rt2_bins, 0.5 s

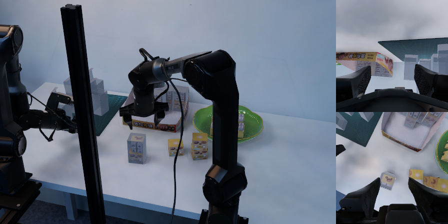R 254 -10 130, 33 14 -93, 43 -90 1, 69. L 281 241 75, 79 -32 -52, 33 94 -8, 71. Camera -732 -358 803, 82 23 -52, 26 -96 0

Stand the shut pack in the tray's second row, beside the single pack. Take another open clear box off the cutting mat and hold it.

0 111 133 123 133 116 88 76 138 162 128 133 122 172 71
